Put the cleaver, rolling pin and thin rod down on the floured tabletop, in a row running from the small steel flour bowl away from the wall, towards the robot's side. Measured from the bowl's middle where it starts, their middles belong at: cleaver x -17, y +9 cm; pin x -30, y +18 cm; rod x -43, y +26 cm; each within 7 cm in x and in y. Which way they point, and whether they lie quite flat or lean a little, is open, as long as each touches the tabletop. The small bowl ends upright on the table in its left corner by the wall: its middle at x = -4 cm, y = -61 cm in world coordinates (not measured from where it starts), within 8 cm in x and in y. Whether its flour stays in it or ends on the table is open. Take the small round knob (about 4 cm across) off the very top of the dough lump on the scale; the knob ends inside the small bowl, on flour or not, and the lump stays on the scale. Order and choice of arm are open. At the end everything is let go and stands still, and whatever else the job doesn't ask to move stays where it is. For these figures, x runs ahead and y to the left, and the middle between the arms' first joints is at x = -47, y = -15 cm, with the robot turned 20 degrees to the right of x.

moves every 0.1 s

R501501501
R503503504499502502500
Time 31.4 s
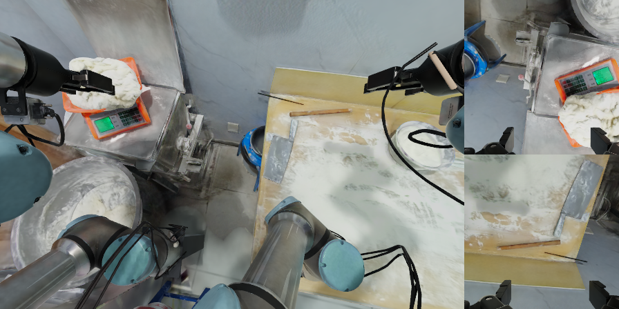C568 R585589321501588548400498506088 L416589325500588548400498503087

R506507509498505504500
R510511516497509506500
R513516523496512508500
R516522530495516510500
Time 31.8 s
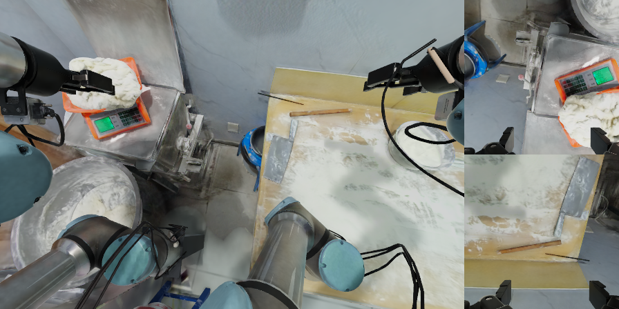C568 R587591324500589546401494512088 L416589325500588548400498503087

R518528537494519512500
R519535543493523513500
R519542548492525514500
R517550552491528515500
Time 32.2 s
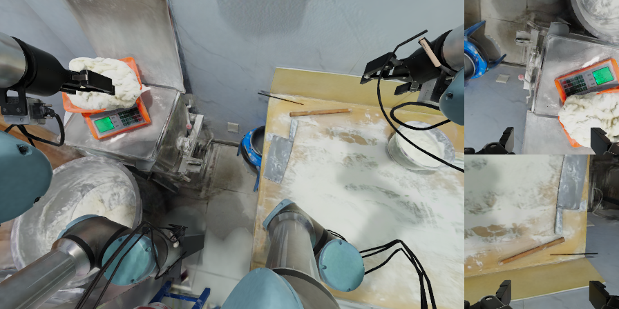C568 R591598332498591542405486527088 L416589325500588548400498503087

R515557556490530515500
R512563558489531515500
R508569560489532514500
R504575560488533513500
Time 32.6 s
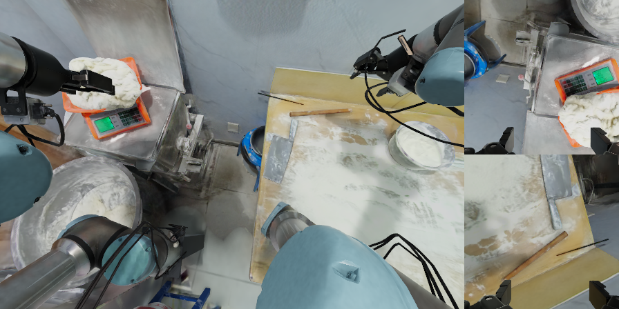C568 R595612345496594535417477552088 L416589325500588548400498503087

R499579559488534512500
R495583557488534510500
R491584554488533509500
R487585549489532507500
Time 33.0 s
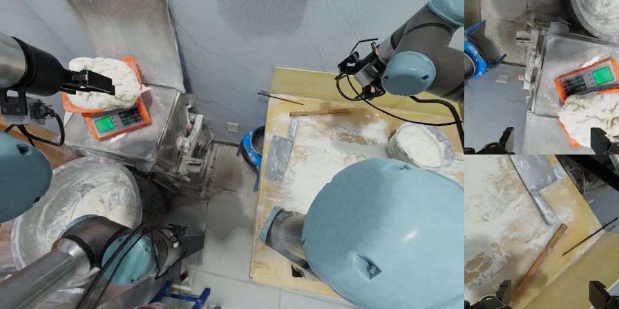C568 R594633361495597525441477577088 L416589325500588548400498503087

R485583544490530506500
R483580539490528505500
R482574534491526504500
R482567528492523503500
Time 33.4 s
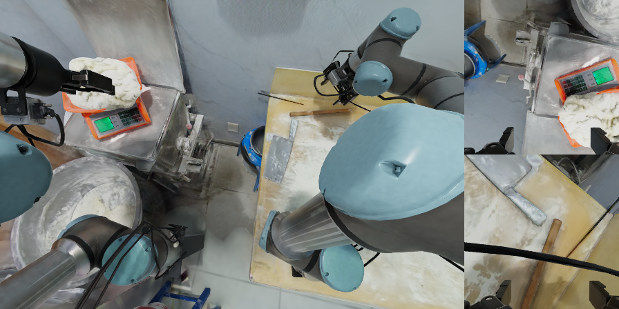C568 R591653371495598518462482591088 L416589325500588548400498503087

R484558523494520502500
R486547518495516501500
R490534512497511501500
R493522508498507500500
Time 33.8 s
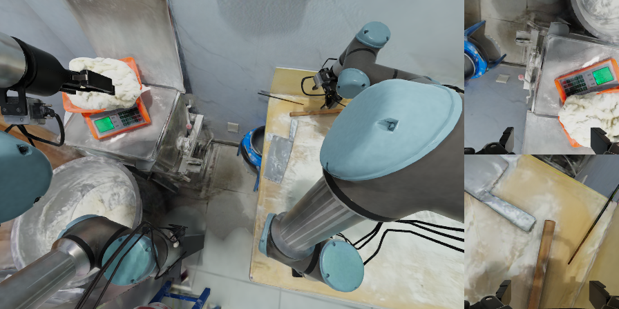C568 R587664375496599514475485596088 L416589325500588548400498503087

R496513505499504500500
R498507503
R499503502
hold
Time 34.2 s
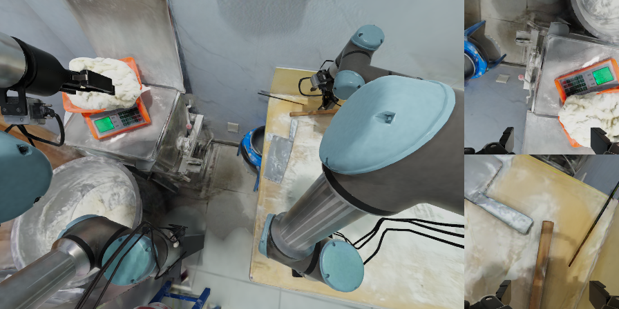C568 R586667376497599514478486597088 L416589325500588548400498503087

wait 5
R502515500496505500500
R505544499488515499500
R506559498484519498500
R505552498486517498500
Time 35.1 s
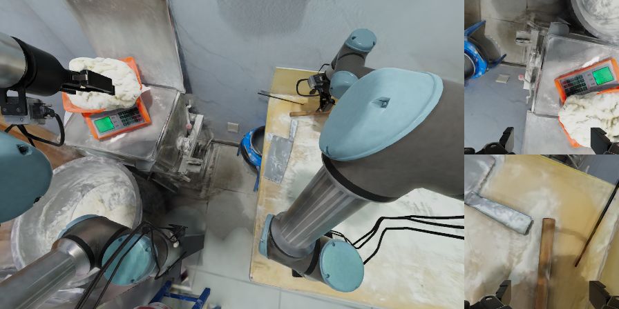C568 R587672376498600509484491598088 L416589325500588548400498503087

R503537498490512498500
R501521498494507499500
R500511499497503499500
R500505499
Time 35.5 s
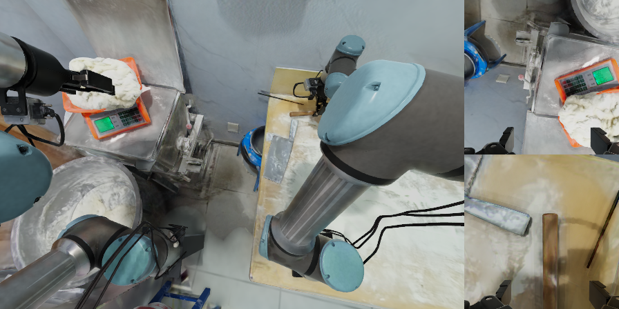C568 R588681376500600501494499600088 L416589325500588548400498503087

R500503499
hold
hold
hold
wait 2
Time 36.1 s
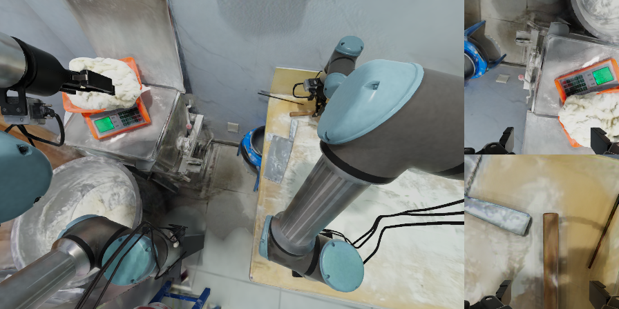C568 R588682376500600500495500600088 L416589325500588548400498503087

R500504501500500500478
R500510503500500500478
R500515504500500500460
R500519504500500500460
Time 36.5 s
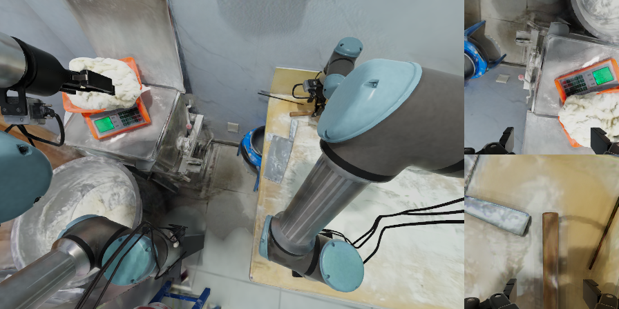C568 R588684376500600500494500600071 L416589325500588548400498503087

R500521503500500500472
R500522502500500500483
R500517502500501500493
R500515501
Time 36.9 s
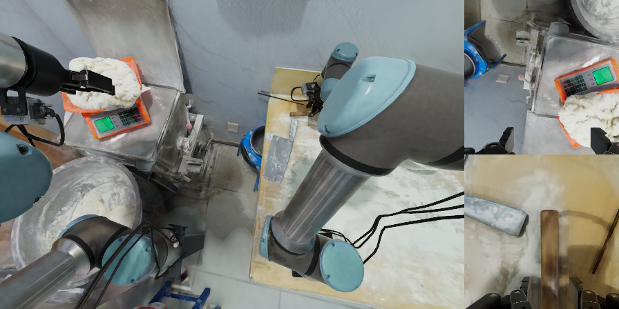C568 R588688377500600500495500600048 L416589325500588548400498503087

R500512501
R500510500
R500508500
R500506500500500500460
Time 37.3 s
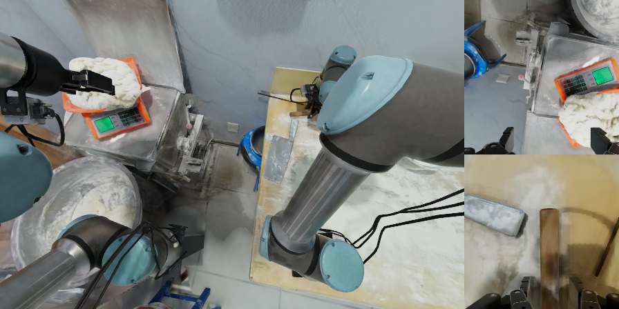C568 R588691377500600500495500600048 L416589325500588548400498503087

R500504500500500500460
R500502501500500500460
hold
R500500501500500500463
